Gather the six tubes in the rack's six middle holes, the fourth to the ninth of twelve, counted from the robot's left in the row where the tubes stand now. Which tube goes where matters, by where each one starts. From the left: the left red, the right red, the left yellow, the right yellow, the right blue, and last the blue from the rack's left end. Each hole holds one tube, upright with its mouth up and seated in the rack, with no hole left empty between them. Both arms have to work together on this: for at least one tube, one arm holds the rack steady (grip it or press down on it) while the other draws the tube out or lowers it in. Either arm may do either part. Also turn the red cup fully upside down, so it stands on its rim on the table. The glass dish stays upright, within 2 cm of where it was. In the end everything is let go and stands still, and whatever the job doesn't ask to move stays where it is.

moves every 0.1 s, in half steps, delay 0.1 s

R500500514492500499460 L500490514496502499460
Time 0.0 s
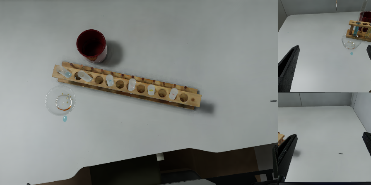C580 R588676253490511599599496510094 L426680231486510599599502513095

R498496528486500498460 L502478531492504499460
R496504548474500499460 L499476552484504498460
R494508560470498498460 L495480568478502497479
R485518567466494499460 L495490582475502495491
R471524569466488499465 L498498593475504495500
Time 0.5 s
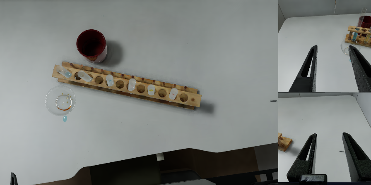C580 R587677262489527596599497512027 L426674239488514598599502512043

R445532567468480500481 L510510602475508495500
R425538565468474500500 L525520610473512492500
R400548553468468498500 L553534618473516492500
R391552546470468496500 L572544623473520492500
R375556530475466493500 L603558619473524494500
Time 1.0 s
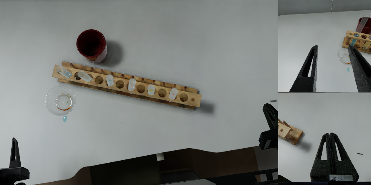C580 R572686276474550582596502529000 L428673258492525597600499508042

R376560522477470489500 L622568613474524497500
R380558508481470489500 L644578598476526499500
R389558501483474490500 L656586584478526501500
R412550506489482490500 L665592563479526503500
R432542513495488493500 L666594545481526506500
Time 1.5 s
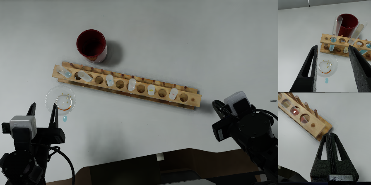C580 R546700279462566565587501550000 L449681278505535594600496496042

R455532522 L661596522485524506500
R470524526 L648592508487520506500
R483512518 L632588496489518507500
R493502509 L620582492493516507500
R495496505 L596570489495512507500
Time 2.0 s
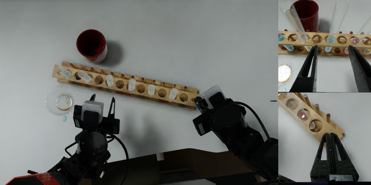C580 R538707283462568562585500553000 L480697283516541590599498483042

R495494505 L578562490495510505500
R495494505 L546544506496506503500
R495494505 L523530525498500502500
R497494504 L507516523
L502510512
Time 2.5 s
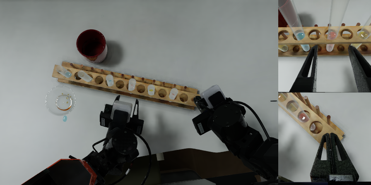C580 R537706283461568563585500553000 L493706284518543588598500479042

L502506502
hold
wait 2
R501512496 L506506515
R501526494 L510510528
R503536492 L510510534
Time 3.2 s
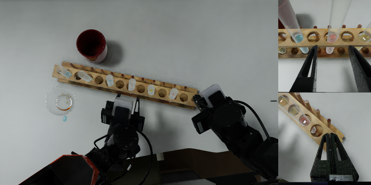C580 R537706284460566564585500553000 L494707286518543588598500479042

R507542491495500495500 L506510533
R505526493 L506506533500500500484
R503514494 L504504531500500500484
R505514493 L502504518500500500472
R505514491 L499502508500500502480
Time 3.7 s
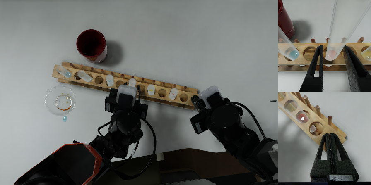C580 R536709284460566564585501553000 L495708293519543588598500479023

R505514491 L500502502500500502490
R507514491 L500502502498500500492
R507512493 L498482502500500500492
R507512493 L497462504500502498492
R505512493 L498434502
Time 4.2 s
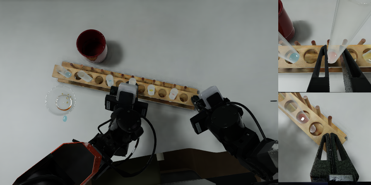C580 R536709284460565564585501553000 L495708294519545588598501479017

R505512493 L499410504503502494490
R505510495 L501396504505502493490
R507510495 L499394504505502491490
R507510495 L498412502505500491490
R505510495 L498428502505500493490
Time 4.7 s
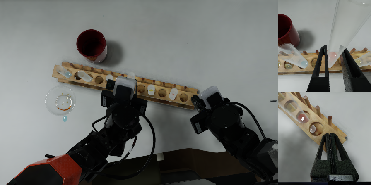C580 R536709284460565564585501553000 L495694294521546586597500476017

R505510493 L500460502
R505510493 L500484502
R507510495 L500496500
R507510495
R507510495
